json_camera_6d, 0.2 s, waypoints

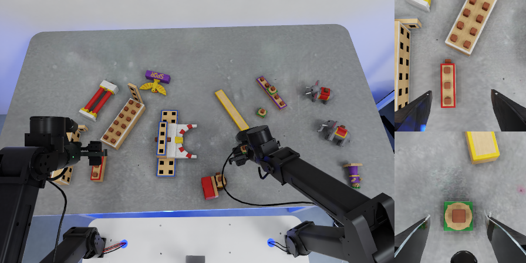R 169 61 862, -15 -8 98, 95 -29 12, 54. L -308 55 688, 1 -2 100, 100 1 -1, 61. Camera 847, 0 -41 -91
{"right": {"position": [0.169, 0.061, 0.862], "rotation": [-0.276, -0.953, -0.124, 0.949, -0.291, 0.124], "gripper": 0.054}, "left": {"position": [-0.308, 0.055, 0.688], "rotation": [0.008, -1.000, -0.018, 1.000, 0.008, -0.006], "gripper": 0.061}}

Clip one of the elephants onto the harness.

{"right": {"position": [0.169, 0.060, 0.870], "rotation": [-0.274, -0.954, -0.124, 0.949, -0.289, 0.124], "gripper": 0.053}, "left": {"position": [-0.308, 0.055, 0.688], "rotation": [0.006, -1.000, -0.018, 1.000, 0.006, -0.006], "gripper": 0.061}}
